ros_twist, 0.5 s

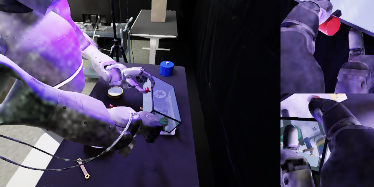R 479 -147 126, -2 26 -96, -93 -36 -8, 27, tips -48 -74 194, -46 -113 199, -27 -77 97, -7 -80 92, 12 -87 82. L 472 79 161, 67 -59 -46, 74 45 51, 31, tips -47 73 189, -46 117 195, -27 81 97, -7 82 90, 12 88 79. Camera 516 -567 653, -10 77 -63, 99 13 0

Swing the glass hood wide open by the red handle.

right_twist: {linear: {x: 0.000, y: 0.000, z: 0.000}, angular: {x: 0.00, y: 0.00, z: 0.00}}
right_gripper: {position: 0.027}
right_thumb: {thumb_x: 0.000, thumb_y: 0.000, thumb_z: 0.000}
right_index: {index_x: 0.000, index_y: 0.000, index_z: 0.000}
right_middle: {middle_x: 0.000, middle_y: 0.000, middle_z: 0.000}
right_ring: {ring_x: 0.000, ring_y: 0.000, ring_z: 0.000}
right_little: {little_x: 0.000, little_y: 0.000, little_z: 0.000}
left_twist: {linear: {x: 0.058, y: -0.015, z: 0.068}, angular: {x: 0.79, y: -0.07, z: -0.31}}
left_gripper: {position: 0.019}
left_thumb: {thumb_x: 0.004, thumb_y: 0.009, thumb_z: -0.003}
left_index: {index_x: 0.004, index_y: -0.011, index_z: -0.004}
left_middle: {middle_x: 0.000, middle_y: 0.000, middle_z: 0.000}
left_ring: {ring_x: 0.000, ring_y: 0.000, ring_z: 0.000}
left_little: {little_x: 0.000, little_y: 0.000, little_z: 0.000}
